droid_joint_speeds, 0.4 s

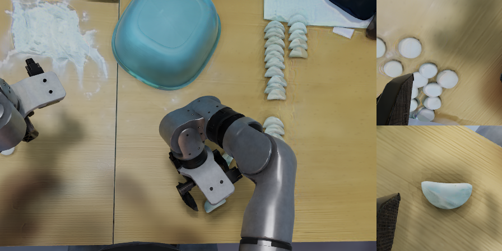R joints -89 -26 117 31 30 -81 92, 144 -125 61, -59 -39 -71, -55 84 0, 67. L joints -85 71 -74 -10 -24 76 -68, 272 205 111, 0 -2 -100, -86 -51 1, 56. Camera 135 4 865, 17 -10 -98, 0 -99 10

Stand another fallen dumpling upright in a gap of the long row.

[0.25, -0.04, -0.21, 0.07, -0.37, 0.01, -0.10, 0.18, 0.00, 0.00, 0.00, 0.00, 0.00, 0.00, 0.00, 0.31]
